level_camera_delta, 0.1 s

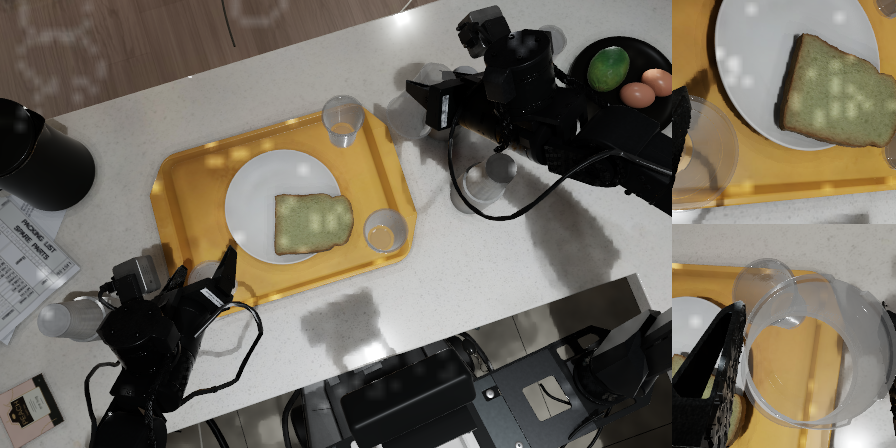R 121 597 283, -48 65 59, 88 31 37, 51. L -175 675 63, 9 61 79, 84 -47 26, 85. Camera 865, 0 99 17, 100 0 0

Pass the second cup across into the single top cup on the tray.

R474499479493501511498 L504486508502496490501
